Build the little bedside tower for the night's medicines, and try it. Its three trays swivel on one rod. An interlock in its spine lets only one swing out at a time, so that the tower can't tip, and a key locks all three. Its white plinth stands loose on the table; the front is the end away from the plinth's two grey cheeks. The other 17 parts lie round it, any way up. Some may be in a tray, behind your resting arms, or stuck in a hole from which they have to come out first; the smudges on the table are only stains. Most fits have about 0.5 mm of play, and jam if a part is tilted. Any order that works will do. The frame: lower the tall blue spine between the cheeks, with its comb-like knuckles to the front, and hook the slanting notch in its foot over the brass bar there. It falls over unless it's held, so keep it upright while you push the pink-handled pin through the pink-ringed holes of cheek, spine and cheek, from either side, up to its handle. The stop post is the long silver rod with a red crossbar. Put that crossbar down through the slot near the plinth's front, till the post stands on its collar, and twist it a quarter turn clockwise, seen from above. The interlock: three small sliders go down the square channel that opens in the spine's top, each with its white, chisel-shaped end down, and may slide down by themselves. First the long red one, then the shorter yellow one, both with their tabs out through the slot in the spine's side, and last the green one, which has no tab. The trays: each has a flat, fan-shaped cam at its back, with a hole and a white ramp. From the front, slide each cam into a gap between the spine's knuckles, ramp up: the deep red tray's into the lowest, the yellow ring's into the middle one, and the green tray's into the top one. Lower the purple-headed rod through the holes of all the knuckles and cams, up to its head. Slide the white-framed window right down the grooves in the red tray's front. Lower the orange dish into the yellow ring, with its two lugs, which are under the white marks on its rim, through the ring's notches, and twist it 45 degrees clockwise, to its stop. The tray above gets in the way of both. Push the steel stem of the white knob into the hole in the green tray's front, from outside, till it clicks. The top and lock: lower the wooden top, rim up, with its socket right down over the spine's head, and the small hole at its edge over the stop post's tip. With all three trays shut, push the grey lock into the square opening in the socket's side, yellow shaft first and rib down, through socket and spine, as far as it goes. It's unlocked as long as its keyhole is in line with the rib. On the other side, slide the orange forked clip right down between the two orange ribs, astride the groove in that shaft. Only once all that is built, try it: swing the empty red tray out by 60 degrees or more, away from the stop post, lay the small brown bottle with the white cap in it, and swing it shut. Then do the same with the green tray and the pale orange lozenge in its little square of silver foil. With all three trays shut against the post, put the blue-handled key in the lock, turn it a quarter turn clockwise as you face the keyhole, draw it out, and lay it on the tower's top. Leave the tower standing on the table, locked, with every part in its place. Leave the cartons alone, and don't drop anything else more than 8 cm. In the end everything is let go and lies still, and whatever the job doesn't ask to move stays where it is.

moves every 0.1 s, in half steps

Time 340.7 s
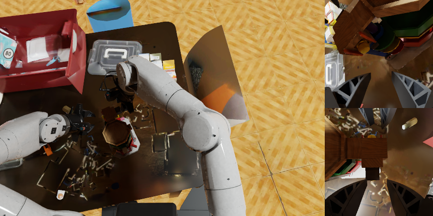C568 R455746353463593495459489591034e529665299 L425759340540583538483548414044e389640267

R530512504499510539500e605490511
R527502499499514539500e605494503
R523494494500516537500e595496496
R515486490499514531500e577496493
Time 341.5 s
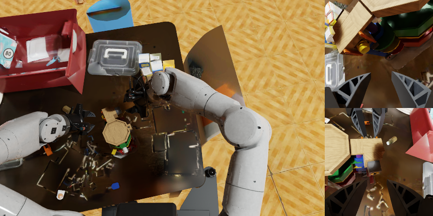C568 R461745352435576502477478595034e554665300 L425759340540583538483548414044e389640267

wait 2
R498506499498504506500e512512501
R494522492495514517500e539540501
R495538482494526529500e573572494
R505538481492536535500e593592481
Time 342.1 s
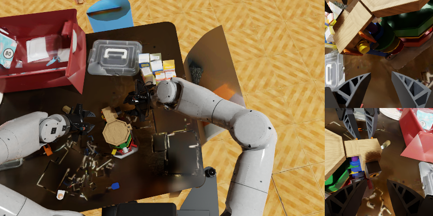C568 R460750351425565510494478597034e562673299 L425759340540583538483548414044e389640267

R520526487494540536500e596594469
R530512496498536529500e582578461
R528506497498524516500e554548470
R513500499498510506500e523520486
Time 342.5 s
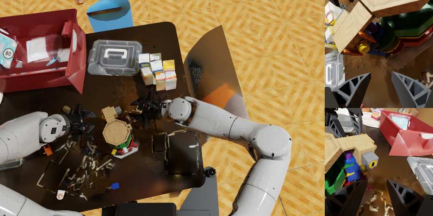C568 R464753351419552526518481596034e576687293 L425759340540583538483548414044e389640267

hold
hold
hold
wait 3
L487514494499500504500e501502504
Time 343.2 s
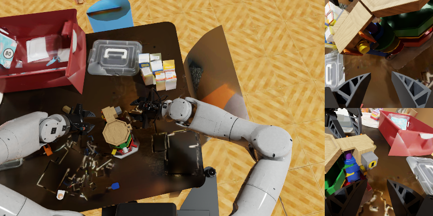C568 R464753351419552526519480596034e577687293 L425759340540583538483548414044e389641267

L452548480496500520500e504506514
L404586456494502542500e511510526
L369606434492508556500e517516536
L347608415492516564500e520522545
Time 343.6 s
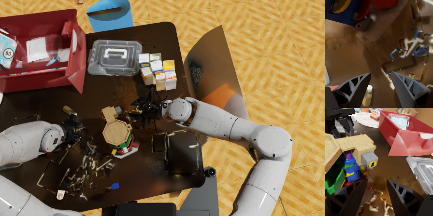C568 R464753351419552527519480596034e577687293 L402776332512593536466538414044e391643272

L340594411493526569500e523530550
L352572414494538567500e527534551
L378550426496544559500e528538549
L408532436497548549500e525538544
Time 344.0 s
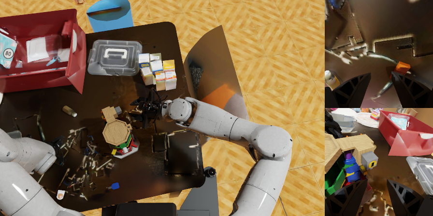C568 R464753351419552527519480596034e577687293 L374788318478590538431513429044e396649281

L442522448496546536500e523536538
L465514463497538526500e517530528
L484510475496524513500e512520518
L496506486497508503500e504508507
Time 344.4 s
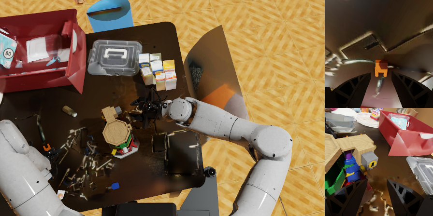C568 R464753351419552527519480596034e577687293 L367790312473587542416500446044e399654286

L499502496
hold
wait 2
L497510503
L495522509
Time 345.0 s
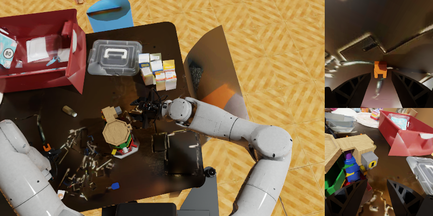C568 R464753351419552527519480596034e577687293 L367791312474587542415500447044e399655287

L495520509
L494520507
L491524510500500500500
L494520507
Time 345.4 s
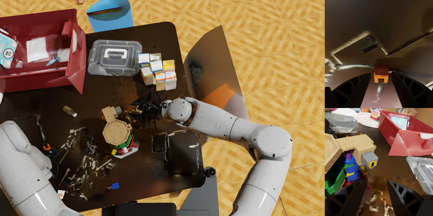C568 R464753351419552527519480596034e577687293 L365795314474587542415500447044e398660288

L495518505
L493522509
L493518509499500502500
L497512503
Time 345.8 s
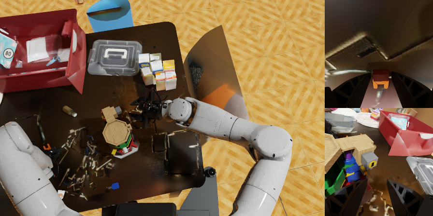C568 R464753351419552527519480596034e577687293 L364799315473587542415500447044e397663288

L499504502500500500460
L499500502500500500460
L500500500500500500471
L498500499500500500477
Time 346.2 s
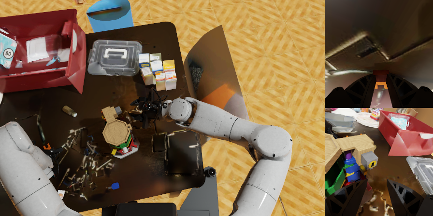C568 R464753351419552527519480596034e577687293 L365799316474587543415500447023e397663288

L498500499500500500477
L498500499500500500477
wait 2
L500490500
L500480500
L501474502
L503470505
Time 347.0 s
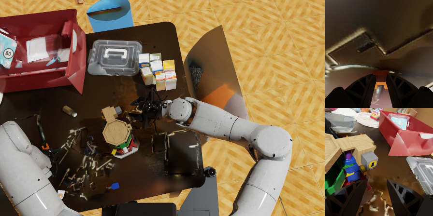C568 R464753351419552527519480596034e577687293 L364795315473587542415500447023e398660288

L503468505
L503468505
L501468504
L501468502
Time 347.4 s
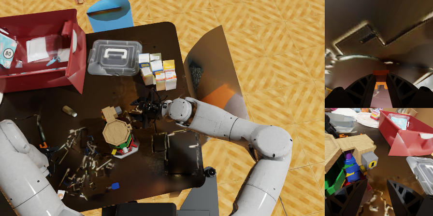C568 R464753351419552527519480596034e577687293 L364790315473587542415500447023e399654287

L503466503
L503472505
L503484505
L501494502
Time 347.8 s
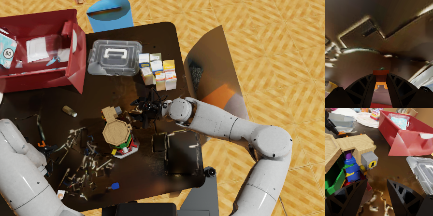C568 R464753351419552527519480596034e577687293 L364785316473587542415500447023e400651286

hold
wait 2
L501500502501496498490e499498498
L498500506503486497490e488498490
L495500511508470494490e476498481
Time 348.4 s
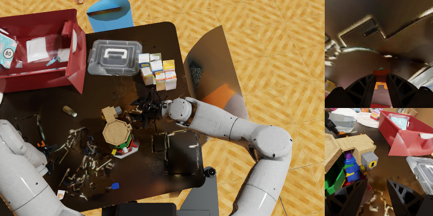C568 R464753351419552527519480596034e577687293 L364786316472587541419502441023e399650284

L498500516510456488490e465498469
L506502516509446482490e455498460
L520502518510438474490e449500452
L543504516508432465490e445506445
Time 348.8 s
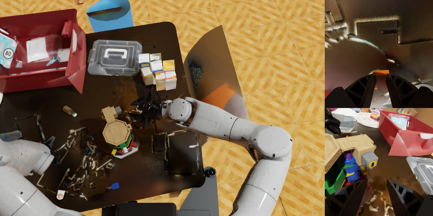C568 R464753351419552527519480596034e577687293 L366787317469589532451514414023e390650276

L569500522507430454490e441510437
L599490530504432443490e442516432
L625470544502438434490e445522430
L646446558504446426490e449528429
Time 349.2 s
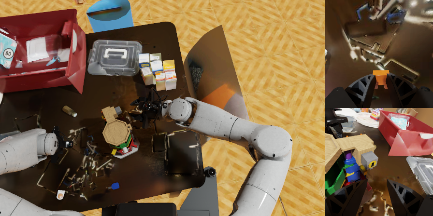C568 R464753351419552527519480596034e577687293 L388784322496597522505523403023e379654263

L656418567504454420490e455534431
L652388572506464419490e460540437
L641362573510474422490e467542441
L621348565513484427490e473542449
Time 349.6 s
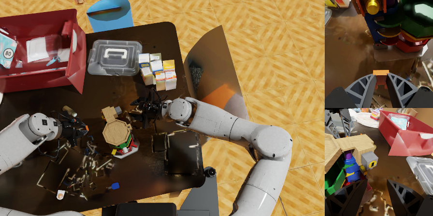C568 R464753351419552527519480596034e577687293 L419761334544585529538512408023e372661251

L594348556514490435490e481538457
L567362542513494448490e485534467
L544390527511498462490e490526476
L525432515507498477490e494516486
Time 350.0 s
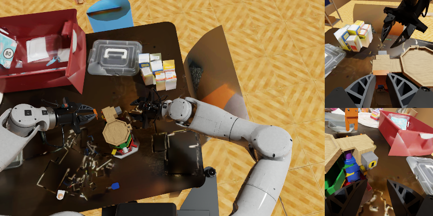C568 R464753351419552527519480596034e577687293 L433736341569563536544504410023e369667245

L508472509503498490490e497508495
L501492502
hold
hold
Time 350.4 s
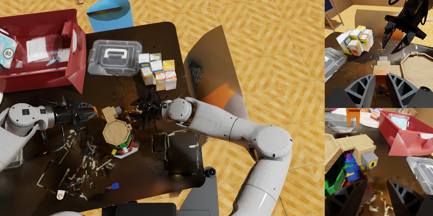C568 R464753351419552527519480596034e577687293 L433734342570561537544504410023e369668244

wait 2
L511500499502502492490e499506502
L529498500506502479490e498518501
L530504498505500476490e498522499
L514510496501498488490e498514499
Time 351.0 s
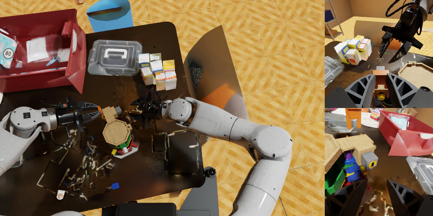C568 R464753351419552527519480596034e577687293 L438733342577551539544502410023e368671244

L501508498
hold
hold
hold
L500504500e499502502
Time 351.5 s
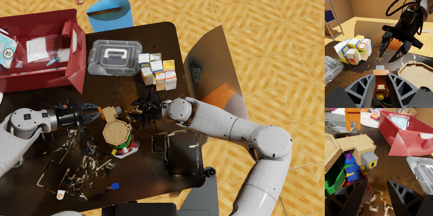C568 R464753351419552527519480596034e577687293 L438734342577550539544502410023e368671244

L499512502499502502490e500504506
L499516502e502504509
L500514500e501502504
L498508499
